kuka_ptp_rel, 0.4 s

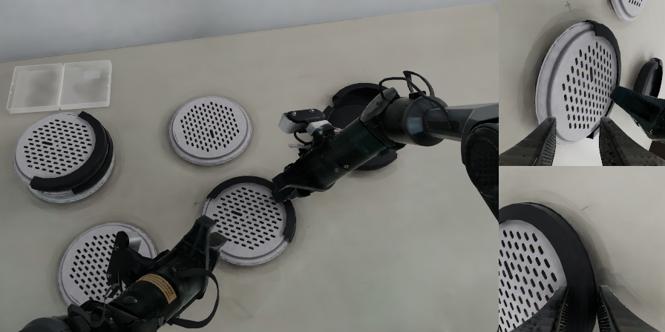R joints 6 119 -62 51 46 -55, 346 -142 28, 3 58 -81, 37 -76 -54, 23. L joints -53 104 -35 -28 -26 -77, 247 -13 75, 58 -51 -64, 47 -43 77, 33. Camera 7 -28 709, 50 -8 -86, -16 -99 0

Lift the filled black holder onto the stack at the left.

R: PTP_REL {A1 0.12, A2 -3.27, A3 -0.89, A4 -2.64, A5 2.62, A6 4.24}
R: GRIP(0.0)
L: PTP_REL {A1 -0.58, A2 -4.59, A3 0.71, A4 -6.45, A5 3.09, A6 6.36}
L: GRIP(33.3)
